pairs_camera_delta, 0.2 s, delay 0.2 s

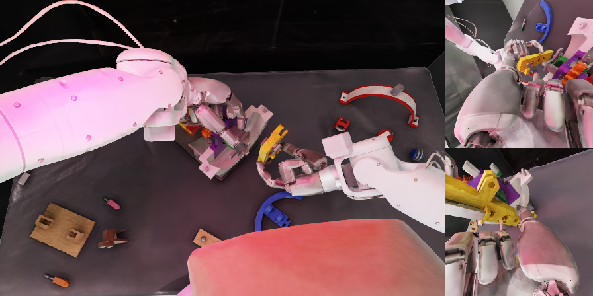R 108 14 717, -71 -58 40, 67 -73 13, 43, tips -51 -69 200, -49 -122 201, -25 -78 96, -5 -81 91, 14 -87 81. L 25 -22 609, 46 72 51, 8 -61 79, 58, tips -53 62 199, -52 130 199, -26 76 99, -5 79 94, 13 84 84. Camera 803, 0 -37 -93

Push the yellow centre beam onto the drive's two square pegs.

R: position x=-33 y=+2 z=+9 rotation rx=-8.0 ry=-2.9 rz=+1.6 grip=-13 thumb thumb_x=+0 thumb_y=+0 thumb_z=+0 index index_x=+0 index_y=+0 index_z=+0 middle middle_x=+0 middle_y=+0 middle_z=+0 | L: position x=-56 y=+44 z=+11 rotation rx=+7.4 ry=-0.9 rz=+20.9 grip=+3 thumb thumb_x=+0 thumb_y=+0 thumb_z=+0 index index_x=+0 index_y=+0 index_z=+0
